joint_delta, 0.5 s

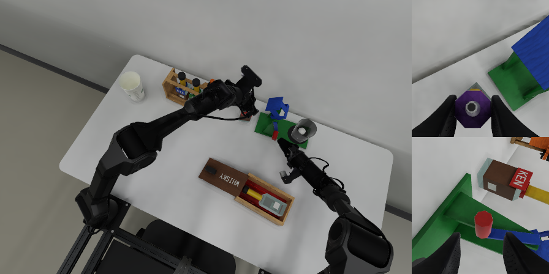R joints -3 125 -61 -72 -55 -78, 460 -163 81, 56 75 -36, -4 46 88, 35. L joints -30 130 -119 3 43 -2, 531 10 175, 57 -31 -76, -47 -88 0, 26. Camera 109 -19 869, 31 14 -94, 42 -91 0

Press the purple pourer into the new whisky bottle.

R500500500500500500501 L501539440496525505474
